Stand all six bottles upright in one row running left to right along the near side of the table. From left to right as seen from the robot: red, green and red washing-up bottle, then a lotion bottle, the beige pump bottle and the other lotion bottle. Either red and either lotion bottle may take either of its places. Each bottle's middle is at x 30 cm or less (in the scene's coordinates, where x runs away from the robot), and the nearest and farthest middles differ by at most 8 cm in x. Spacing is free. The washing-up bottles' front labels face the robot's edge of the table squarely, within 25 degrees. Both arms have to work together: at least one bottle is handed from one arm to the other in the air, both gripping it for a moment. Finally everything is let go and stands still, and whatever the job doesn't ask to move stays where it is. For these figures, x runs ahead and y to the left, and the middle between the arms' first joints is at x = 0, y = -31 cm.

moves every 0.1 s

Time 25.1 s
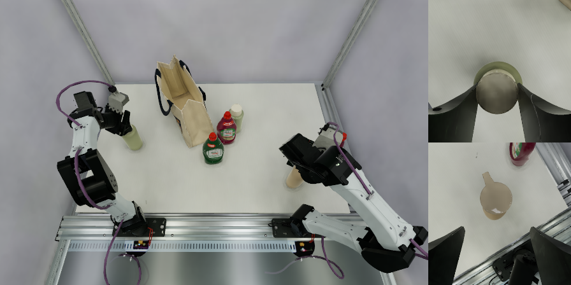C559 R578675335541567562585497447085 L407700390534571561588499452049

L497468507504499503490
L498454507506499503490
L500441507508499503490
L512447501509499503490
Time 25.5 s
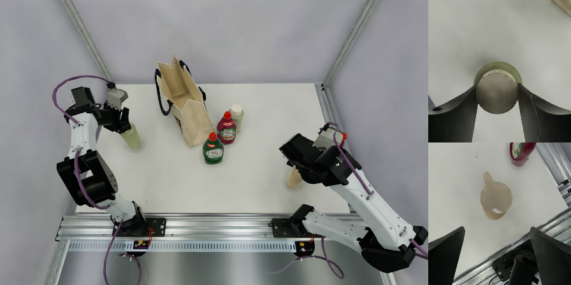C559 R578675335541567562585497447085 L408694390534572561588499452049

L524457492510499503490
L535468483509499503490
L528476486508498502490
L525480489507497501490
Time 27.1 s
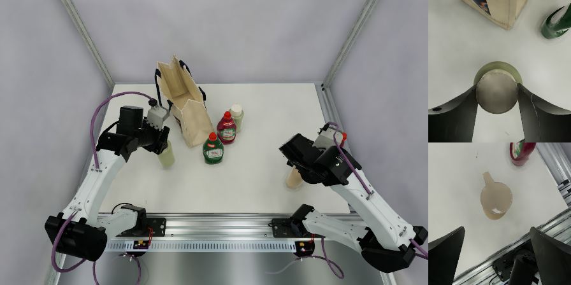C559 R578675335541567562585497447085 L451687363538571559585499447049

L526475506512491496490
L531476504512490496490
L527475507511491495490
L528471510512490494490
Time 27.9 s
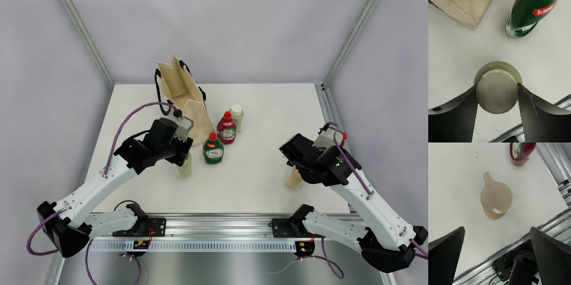C559 R578675335541567562585497447085 L470688352537573557584499446049

R503501502500500502500 L537460517514488490490
R504501504499500503500 L544459515514489490490
R503501504499499503500 L540460515513490489490
R505503505498498502500 L539463515512489488490
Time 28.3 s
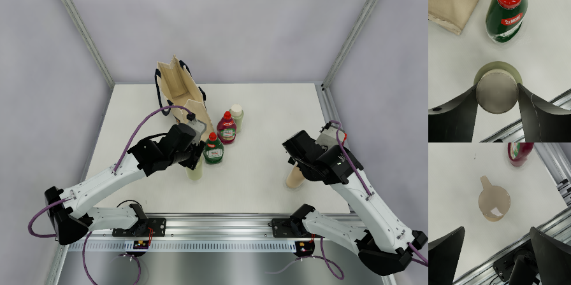C559 R579675336542568561584498445085 L481688349537573558584499446049

R507504506497497502500 L540464516512488489490
R511505507497497502500 L546463514512489489490
R507507507497496501500 L542464514512490489490
R506507509497494501500 L542465514511490489490
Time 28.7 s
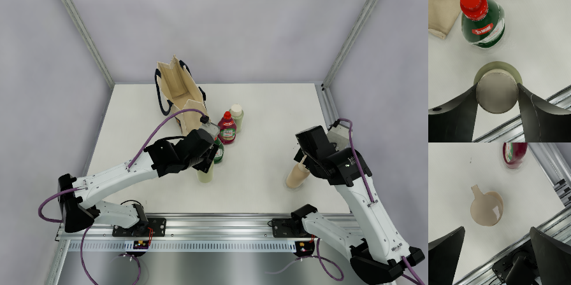C559 R584674337542569560582499443085 L492688346537573558585499447049

R507508512497493502500 L543466515511490490490
R511507514497494502500 L550465515511490490490
R508507513498493502500 L542468514510491491490
R506506516499491502500 L541470513509492491490
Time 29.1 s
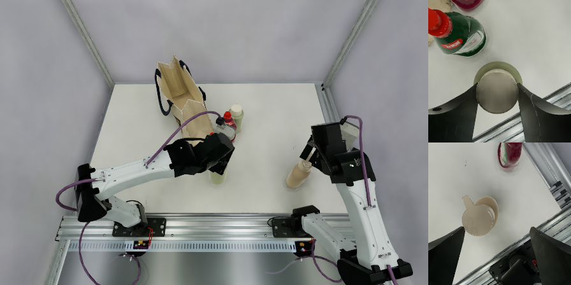C559 R589674339541571557582499442085 L504687344537572558585499447049

R508507518499490502500 L541470515509491492490
R512507521499491503500 L547469515510492492490
R510507519499491502500 L541470515510492492490
R511507522500489502500 L541471513509494492490
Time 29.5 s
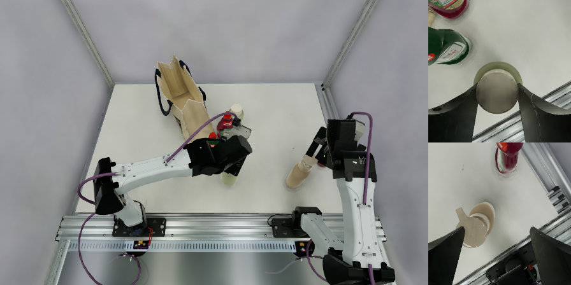C559 R594675342540572557582499443085 L516687343537573558585499447049

R514507523502488502500 L541470515509494492490
R520507525503489502500 L548468517510494491490
R516506522503490502500 L541470517510494491490
R515505525504487501500 L541472515509497492490
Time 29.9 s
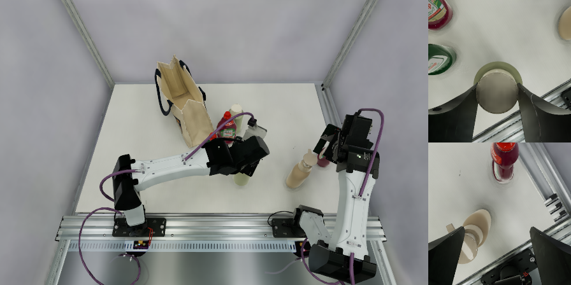C559 R600676345537574557584501445085 L528687342538572558584499446049

R516506524505487501500 L540473514509499493490
R519505523506488500500 L542471515509500492490
R517505520506489500500 L538471514509500492490
R512503520506488500500 L532472511508501493490
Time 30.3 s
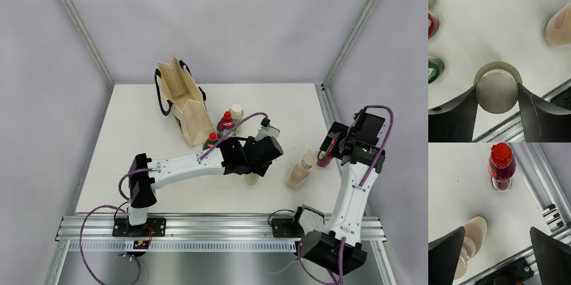C559 R606678349533574559586502449085 L538688343540572557583499444049

R510503518505489500500 L527472511508501493490
R509502515506490499500 L525471511508501493490
R507502514505491499500 L522472511507500493490
R506502513505492499500 L521473510507500493490
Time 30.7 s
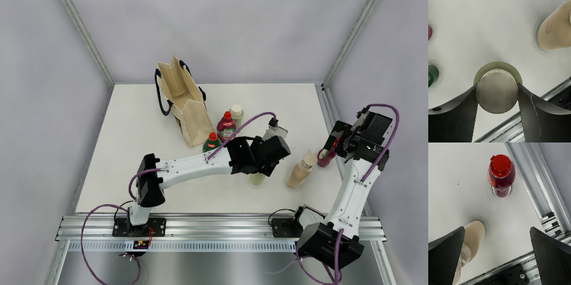C559 R609678351530573562589503454085 L543687343541572556581499442049

R505502511505493499500 L518473510507500492490
R504501510504494499500 L512476510507499493490
R504499508504496498500 L509478511507498494490
R503499508504496498500 L507480511507498495490
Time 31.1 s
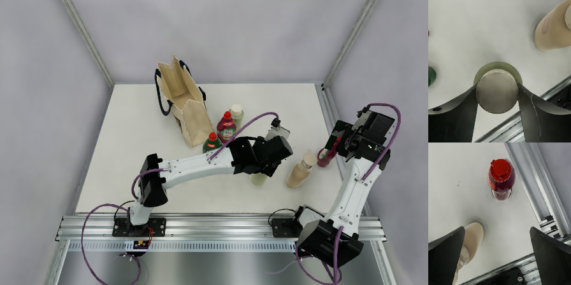C559 R610679352529573563590503456085 L544688342542572555581499441049

R503498507504497498500 L507481511507498495490
R503498507504497498500 L507480512507498495490
R503498507504497498500 L508480512507498494490
R503499507504497498500 L508480512507498494490
R503498507504497498500 L508480512507498494490
R503498507504497498500 L508480512507497494490
R502499507504497498500 L508480512507497494490
R502499507504497498500 L508480512507497494490
R503499507504497499500 L508480512507497494490
R503499506504498499500 L508480512507497494490
R503499506504498499500 L508480512507497494490
R502499506504497499500 L508480512507497494490
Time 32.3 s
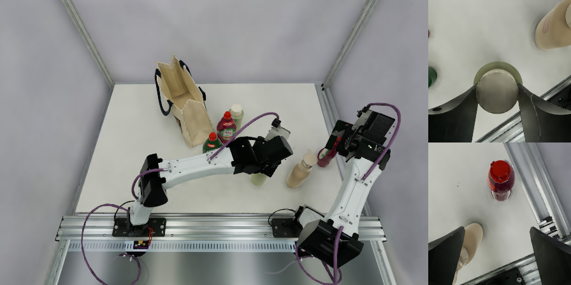C559 R610678352529572563590502456085 L544688343542572555580499440049

R502499506504497499500 L508480511506497494490
R502499506504497499500 L507482510505497494490
R502499507504497499500 L504488507504498496490
R502499507504497499500 L502494504502499498490
